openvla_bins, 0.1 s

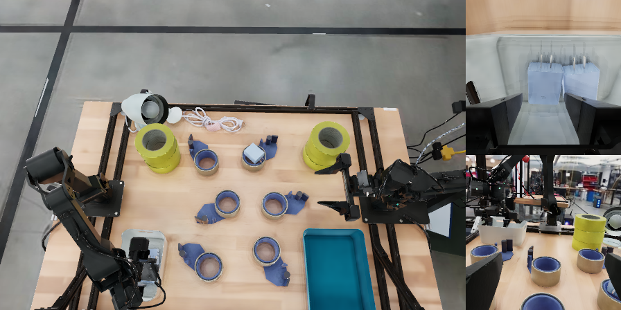R 243 89 871, -100 2 -1, -2 -93 36, 80. L -261 353 930, 17 42 89, 6 -91 42, 54. Camera 1040, 0 -42 -91

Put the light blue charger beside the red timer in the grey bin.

128 128 128 128 128 128 255 128 128 128 128 128 128 176
